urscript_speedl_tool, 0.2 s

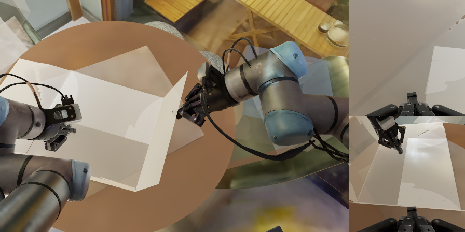R 115 580 302, -58 82 -3, 14 13 98, 0. L -183 707 286, 27 91 31, 12 -35 93, 0. Camera 751, 16 88 45, 98 -18 0

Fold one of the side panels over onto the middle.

speedl(in_tool([0.041, 0.025, 0.035, 0.01, -0.05, -0.01]), a=5) # right
rq_move(255) # right
speedl(in_tool([0.000, 0.000, 0.000, 0.00, 0.00, 0.00]), a=5) # left
rq_move(255) # left
